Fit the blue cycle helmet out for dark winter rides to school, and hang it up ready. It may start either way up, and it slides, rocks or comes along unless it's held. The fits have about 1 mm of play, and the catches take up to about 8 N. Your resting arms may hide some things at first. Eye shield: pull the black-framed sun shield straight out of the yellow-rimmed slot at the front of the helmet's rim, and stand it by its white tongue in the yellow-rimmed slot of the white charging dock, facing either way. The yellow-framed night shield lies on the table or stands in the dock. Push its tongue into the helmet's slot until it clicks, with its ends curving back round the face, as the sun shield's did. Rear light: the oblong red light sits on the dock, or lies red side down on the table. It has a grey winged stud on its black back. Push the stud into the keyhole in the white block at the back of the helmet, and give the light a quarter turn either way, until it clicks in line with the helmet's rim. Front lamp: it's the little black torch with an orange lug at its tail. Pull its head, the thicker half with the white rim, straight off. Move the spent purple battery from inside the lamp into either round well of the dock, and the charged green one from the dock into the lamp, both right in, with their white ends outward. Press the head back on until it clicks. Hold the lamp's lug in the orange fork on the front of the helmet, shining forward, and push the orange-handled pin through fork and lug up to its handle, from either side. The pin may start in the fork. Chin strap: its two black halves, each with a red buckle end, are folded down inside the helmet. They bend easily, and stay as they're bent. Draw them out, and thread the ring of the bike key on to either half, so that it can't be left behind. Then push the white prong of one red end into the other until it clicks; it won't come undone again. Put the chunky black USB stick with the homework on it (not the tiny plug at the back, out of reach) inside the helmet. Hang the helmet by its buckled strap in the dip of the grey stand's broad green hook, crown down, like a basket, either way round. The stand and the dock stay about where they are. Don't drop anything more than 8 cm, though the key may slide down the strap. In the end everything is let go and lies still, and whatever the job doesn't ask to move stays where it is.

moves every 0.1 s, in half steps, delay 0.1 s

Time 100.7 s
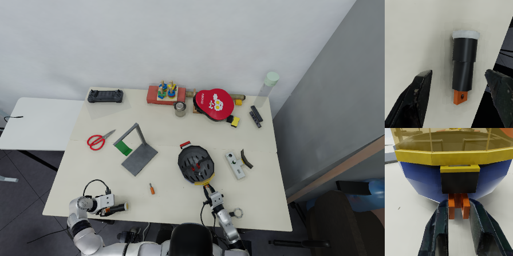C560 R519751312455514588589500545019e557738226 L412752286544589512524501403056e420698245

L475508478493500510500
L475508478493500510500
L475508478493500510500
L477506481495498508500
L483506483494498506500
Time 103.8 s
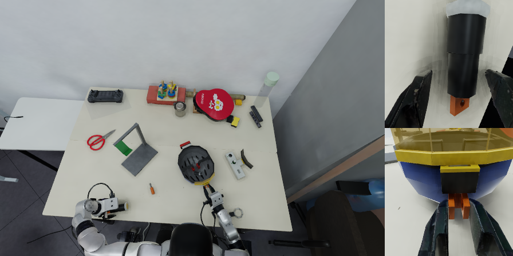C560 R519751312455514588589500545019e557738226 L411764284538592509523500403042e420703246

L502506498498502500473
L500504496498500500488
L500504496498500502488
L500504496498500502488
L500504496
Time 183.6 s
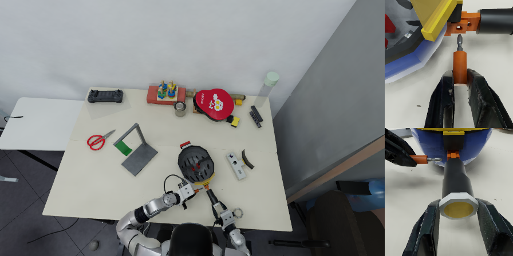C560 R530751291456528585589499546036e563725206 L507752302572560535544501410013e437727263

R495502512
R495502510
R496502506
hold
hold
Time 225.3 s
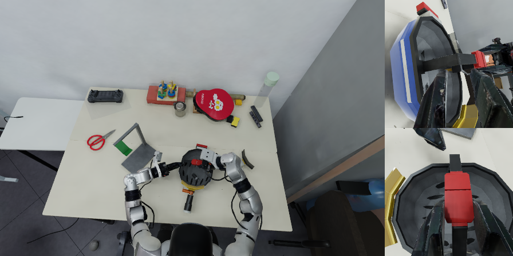C560 R510726330428568516523501597026e560701279 L489729330587521545538413467024e444726271

R496486498500498500521 L488500501534486528507e480514467
R516468497502500500513 L496500498530488526506
R538448494 L502500496527490522500
R540444492 L500500498521490519500
R545460483504506508500 L500500496521488519500
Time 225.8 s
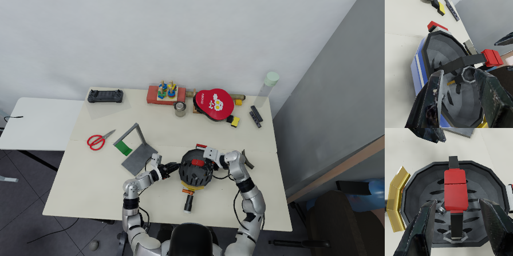C560 R515719329429569515523502597045e563698278 L487728330578525557556432453033e441728266

R557474476507516512500 L502500494521488521500
R547480479509516511500 L502500496519488519500
R543476477509516513500 L506496494519488519505
R553474477509520515500 L509498491519486521505
R551476481509520511500 L509500489515488519500
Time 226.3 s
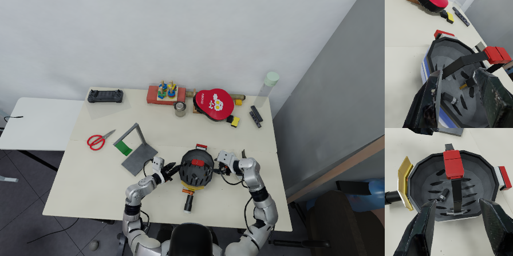C560 R529717324427563527537502593045e573699269 L488727329570527566569449448037e441731263

R547474481511518513500 L513498489515488521500
R557474478511522513500 L519498485517486523500
R553478483509520511500 L517498485515486519500
R551472483511518513500 L525496480513484521505
R559474480511522513500 L535494478513482523505
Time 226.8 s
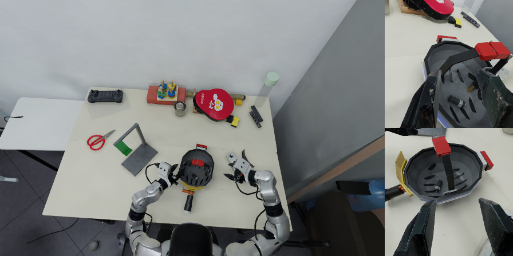C560 R541714319428556541551503586045e580701258 L491725326558529576581469450039e445734262

R555474483511520511500 L537496476511488519500
R526472494512510507500 L543500475507488520500
R506478502510502503500 L543502477505486518500
R502490502 L547504475505488518500
R502496502 L535508480503488516500
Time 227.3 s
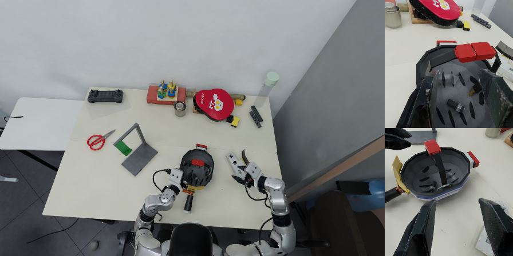C560 R548712317429551549558502582045e583702251 L500722322546530584589486457042e452735265

R502496502 L526514492503488512500
R502498500 L516520503505488510500
R502498500 L507522510505488510500
L506522508504490508500
L508520505502492506500
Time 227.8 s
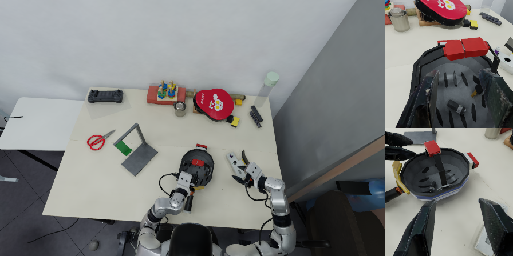C560 R548711317429551549558501582045e583702251 L504725322537529588593497462042e457736266

L508520505504490504500
L508520507504490504500
L506514504502494502500
L504508502
L504506498
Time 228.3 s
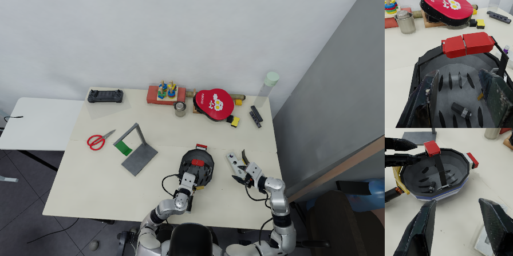C560 R548711317429551550558501582045e583702251 L505727323533528590594502466042e458737265

L504504498
L502504498
L502504498
hold
hold
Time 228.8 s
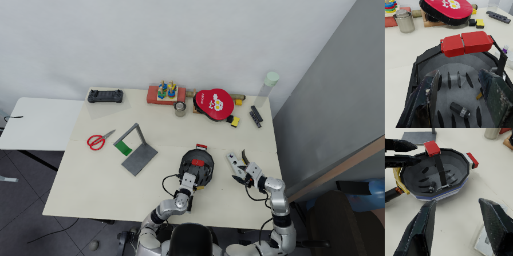C560 R548711317429551550558501582045e583702251 L505727323532528590594501466042e458737265

hold
hold
hold
L509506517
L518514533
L525516545500502500500
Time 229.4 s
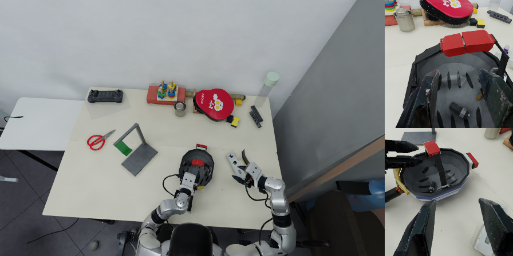C560 R548711317429551550558501582045e583702251 L506729325532529590594501466042e459737265

L527516546500504500500
L523512545
L519510543
L517508541
L514508539
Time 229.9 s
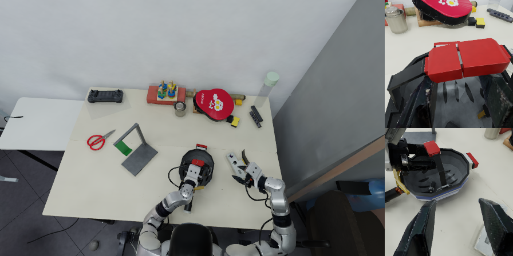C560 R548711317429551550558501582045e583702251 L511733335533530589594501465042e461735269

L508488526502500498513
L503470514502500498513
L502452506512498495506
L502440506521496491500
L504424508531496486500
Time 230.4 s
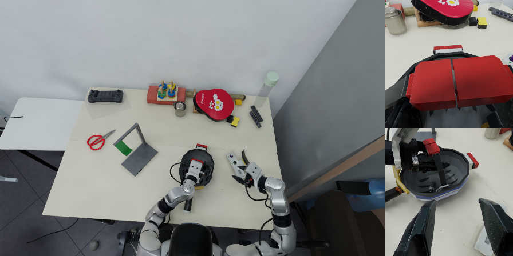C560 R548711317429551550558501582045e583702251 L512732337533530590594503465054e462733271

L503410512537494482500
L473420514537484484500
L443436516535472488500
L453450511525478490500
L445452515523480489500
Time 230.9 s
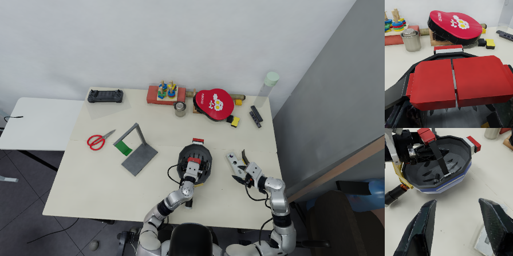C560 R548711317429551550558501581045e583702251 L505726340521513597597505478054e460735269

L439454518521482485500
L441454518519482487500
L435454520519482487500
L429456522517482485500
L437458520515486487500
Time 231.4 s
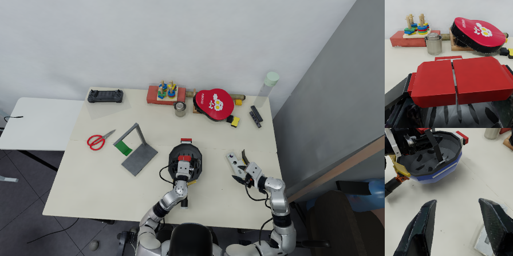C560 R548711317429551550558501581045e583702251 L492726343510508599599501490053e456736266

L435458520515484487500
L431460518513482487500
L437462516511484487500
L431460512511480487500
L427460511509478487500
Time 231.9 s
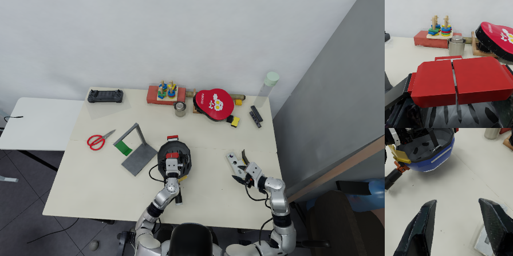C560 R548711317429551550558501581045e583702251 L479725346498507600600497502053e453736264

L436460508509480489500
L430460504509474491500
L426460499507470492500
L438460498508474494500
L437456492508470496500
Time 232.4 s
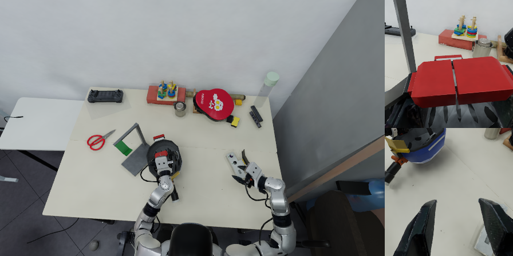C560 R548711317429551550558501581045e583702251 L463724346478509597597494523053e452736264

L435454486506466496500
L431450478506458498500e519498515
L434448474506458500500e523496519
L442446472506456504500
L442444468506454506500
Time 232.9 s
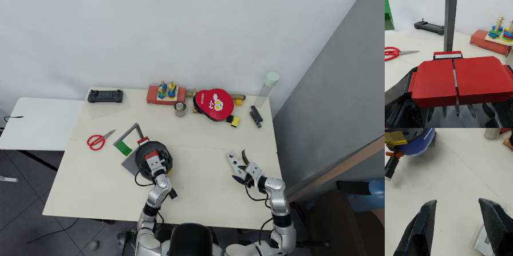C560 R548711317429551550558501581045e583702251 L450722341451513586587497549053e455736265

L463454478508470504500
L471458480506474504500
L473458480506474504500
L473458478508472505500
L481464485508482504500
